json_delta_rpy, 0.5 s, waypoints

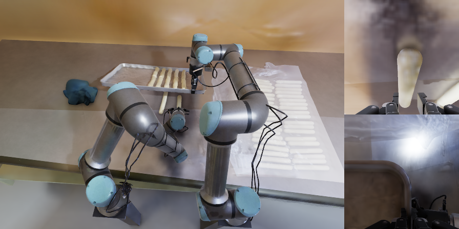R 593 -82 221, -31 1 -95, -95 3 31, 9. L 584 -6 49, 77 -1 -64, 2 100 0, 31. Camera -181 15 1080, 57 2 -82, 6 -100 2

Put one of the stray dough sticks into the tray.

{"right": {"position": {"x": 0.1, "y": 0.0, "z": -0.1}, "rotation": {"roll": 0.0, "pitch": 0.1, "yaw": 0.0}, "grip": 0.00}, "left": {"position": {"x": 28.3, "y": -1.6, "z": -16.4}, "rotation": {"roll": -0.1, "pitch": -0.1, "yaw": -0.5}, "grip": 0.55}}
